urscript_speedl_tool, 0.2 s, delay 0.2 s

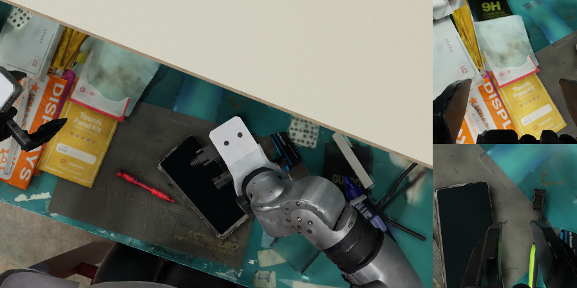R 25 815 113, -28 83 48, 84 -3 54, 25. L -238 748 176, 55 67 49, 67 -1 -74, 80. Camera 891, 0 99 15, 100 0 0

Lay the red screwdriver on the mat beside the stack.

speedl(in_tool([0.051, 0.105, -0.086, -0.20, 0.35, 0.33]), a=5) # right
rq_move(173) # right
speedl(in_tool([0.000, 0.000, 0.000, 0.00, 0.00, 0.00]), a=5) # left
rq_move(0) # left
